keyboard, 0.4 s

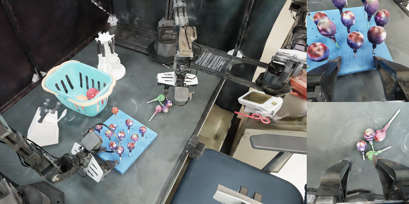R 82 710 696, -11 99 9, -99 -11 -7, 39. L -146 758 445, 59 56 58, 70 2 -72, 63. Camera 782, 1 73 68, 100 -1 0

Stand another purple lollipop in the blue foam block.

R> a5 f43 w7 i3 j1 L> a1
